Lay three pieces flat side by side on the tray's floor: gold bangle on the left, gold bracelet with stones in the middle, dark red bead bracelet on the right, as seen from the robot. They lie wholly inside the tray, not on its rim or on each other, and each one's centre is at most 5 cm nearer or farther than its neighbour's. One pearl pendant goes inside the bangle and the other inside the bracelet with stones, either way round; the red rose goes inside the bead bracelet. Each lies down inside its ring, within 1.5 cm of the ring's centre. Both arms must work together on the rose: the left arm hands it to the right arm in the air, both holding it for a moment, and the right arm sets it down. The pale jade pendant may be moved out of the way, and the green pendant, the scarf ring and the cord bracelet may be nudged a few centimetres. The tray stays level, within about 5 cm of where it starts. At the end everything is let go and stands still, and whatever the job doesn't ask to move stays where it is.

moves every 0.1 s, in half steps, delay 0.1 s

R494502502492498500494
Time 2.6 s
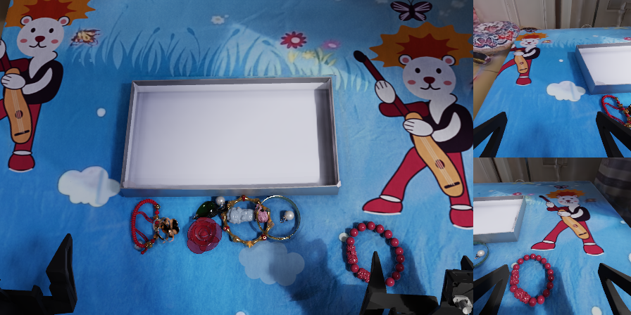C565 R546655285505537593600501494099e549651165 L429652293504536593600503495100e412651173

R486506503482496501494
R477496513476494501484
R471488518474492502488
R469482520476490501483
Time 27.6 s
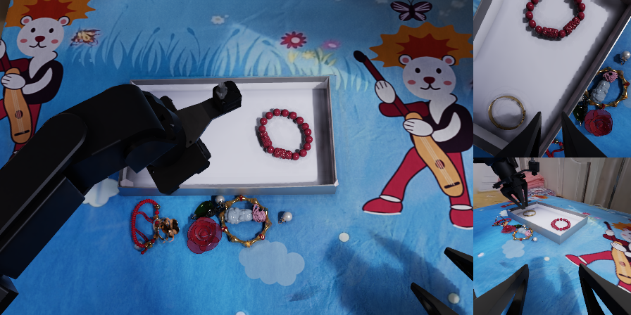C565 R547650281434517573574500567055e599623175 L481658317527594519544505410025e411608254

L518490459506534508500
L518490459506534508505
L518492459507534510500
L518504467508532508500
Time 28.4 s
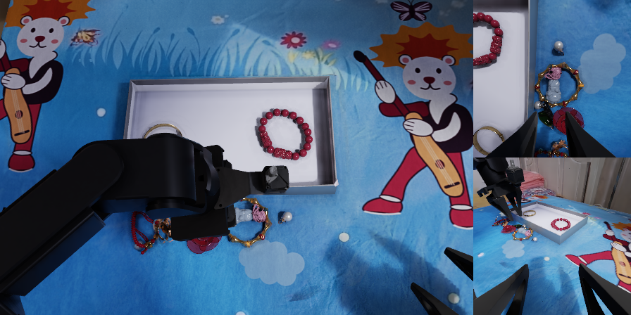C565 R547650281434517573574500567055e599623175 L489661303525596515506514401031e412608255

L510514501
L510518499
L502520502
L498522502
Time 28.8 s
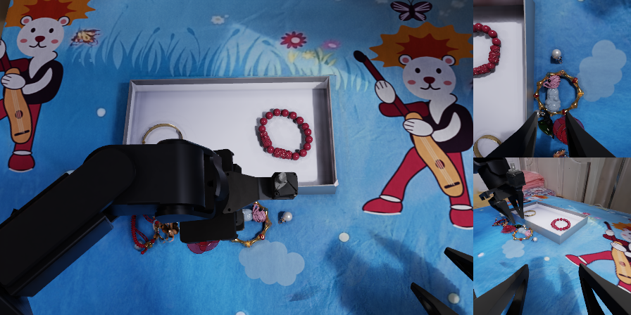C565 R547650281434517573574500567055e599623175 L492662304527595516504516401031e414608255

L500520502
L502520500
L500518500
L498514498
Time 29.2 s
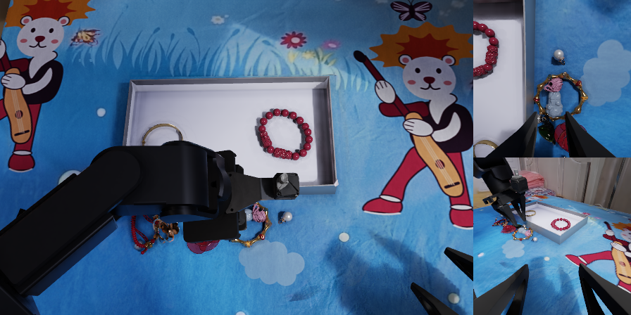C565 R547650281434517573574500567055e599623175 L492665304527595516504516401031e415608255

L496510498
L498508496
L498508496
L500508496
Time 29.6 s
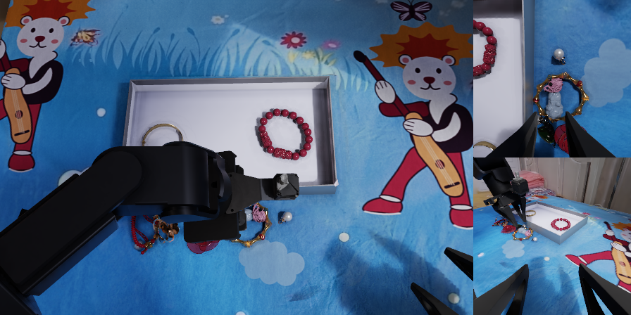C565 R547650281434517573574500567055e599623175 L492665304526595516504516401031e415608255

L500506498
L500504498
L500504498
hold
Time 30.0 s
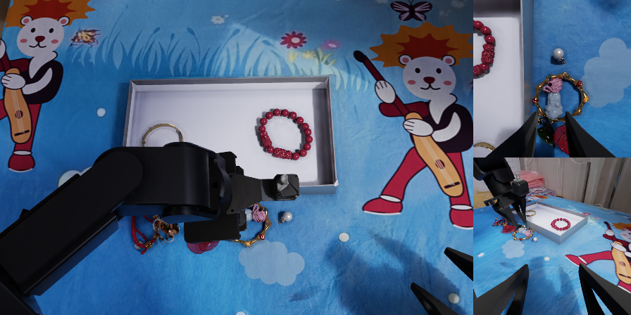C565 R547650281434517573574500567055e599623175 L492666304526595516504515401031e416608255

L502512500
L506518502
L508518500
L506516500
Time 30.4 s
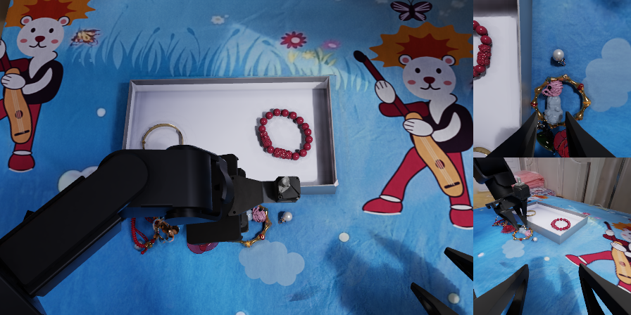C565 R547650281434517573574500567055e599623175 L493668304526595516504515401031e417608255

L502514502
L500514502
L502514502
L504514502
